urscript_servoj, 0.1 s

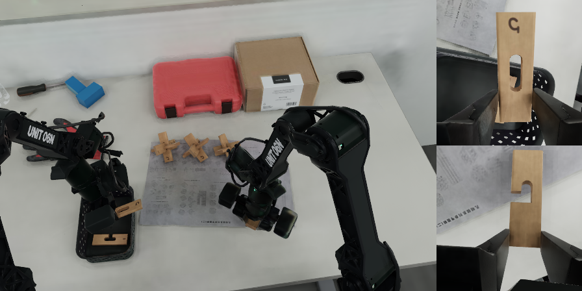R joints 30 124 45 -12 -5 66, 215 -145 75, -7 7 -100, -56 -83 -2, 28. L joints -14 119 52 -31 17 64, 252 191 131, -18 -27 -95, -95 -21 24, 28. Camera -136 -28 949, 56 -5 -83, -9 -100 0
servoj([0.5253, 2.1625, 0.7824, -0.2058, -0.0915, 1.1535]) # right
rq_move(165) # right
servoj([-0.2431, 2.0689, 0.9036, -0.5436, 0.2964, 1.1131]) # left
rq_move(165) # left

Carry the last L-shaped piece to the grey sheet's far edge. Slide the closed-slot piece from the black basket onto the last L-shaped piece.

servoj([0.5000, 2.1228, 0.7154, -0.0926, -0.1533, 0.9963]) # right
rq_move(255) # right
servoj([-0.2559, 2.1053, 0.9821, -0.6180, 0.3579, 1.0414]) # left
rq_move(253) # left
